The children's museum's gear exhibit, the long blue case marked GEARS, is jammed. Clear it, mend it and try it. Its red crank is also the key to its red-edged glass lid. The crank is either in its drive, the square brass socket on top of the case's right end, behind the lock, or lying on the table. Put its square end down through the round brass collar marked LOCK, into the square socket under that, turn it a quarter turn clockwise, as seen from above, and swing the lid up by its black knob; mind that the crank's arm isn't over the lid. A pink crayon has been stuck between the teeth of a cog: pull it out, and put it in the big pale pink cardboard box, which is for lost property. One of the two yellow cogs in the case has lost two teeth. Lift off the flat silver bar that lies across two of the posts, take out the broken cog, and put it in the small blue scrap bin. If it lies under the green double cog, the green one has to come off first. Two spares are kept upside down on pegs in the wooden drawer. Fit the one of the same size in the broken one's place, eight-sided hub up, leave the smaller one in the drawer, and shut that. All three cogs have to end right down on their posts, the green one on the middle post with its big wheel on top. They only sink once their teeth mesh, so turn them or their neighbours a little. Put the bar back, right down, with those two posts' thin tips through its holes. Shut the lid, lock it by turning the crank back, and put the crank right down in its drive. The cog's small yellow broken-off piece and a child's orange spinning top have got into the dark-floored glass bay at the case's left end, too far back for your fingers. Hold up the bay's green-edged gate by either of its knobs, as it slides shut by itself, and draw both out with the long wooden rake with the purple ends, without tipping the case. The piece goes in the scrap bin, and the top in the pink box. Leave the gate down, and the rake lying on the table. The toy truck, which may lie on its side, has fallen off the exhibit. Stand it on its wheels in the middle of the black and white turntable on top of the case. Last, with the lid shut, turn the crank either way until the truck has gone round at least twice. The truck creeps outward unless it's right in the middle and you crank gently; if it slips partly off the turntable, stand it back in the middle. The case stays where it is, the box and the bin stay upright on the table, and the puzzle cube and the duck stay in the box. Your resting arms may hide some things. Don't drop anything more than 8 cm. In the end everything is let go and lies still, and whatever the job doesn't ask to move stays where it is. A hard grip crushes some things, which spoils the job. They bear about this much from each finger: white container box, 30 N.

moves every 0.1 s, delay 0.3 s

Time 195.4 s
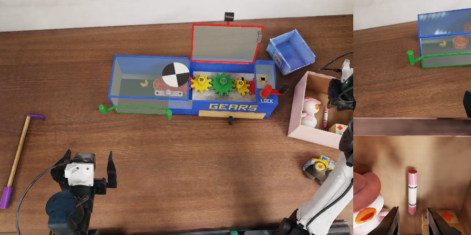C568 R617710337498600497596501472027 L443683295497529596599513499099

R474426504518499497500
R460439504512498497507
R451441508510498497507
R446442511511498497500
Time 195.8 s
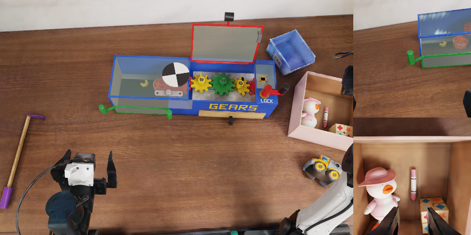C568 R616686339505598520596501471027 L443683295497529596599513499099

R448444510512499496500
R452462508511501497500
R456478506509502498500
R460491505507503499500
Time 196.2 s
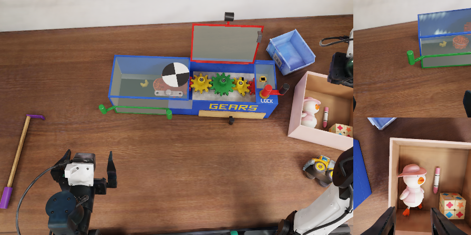C568 R598672343503596527598503479034 L443683295497529596599513499099

R473498500504503499500
R473497500504503499500
R470493502505503499500
R462491505507502499500
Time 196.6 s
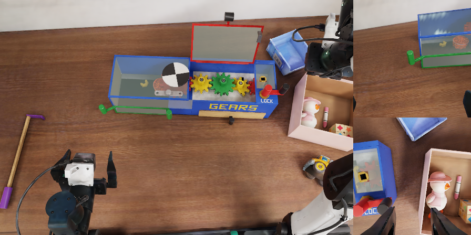C568 R584668346503594533598503483034 L443683295497529596599513499099

R472490502506502499500
R474492502505503499500
R472492504506503499500
R463493508507501499500
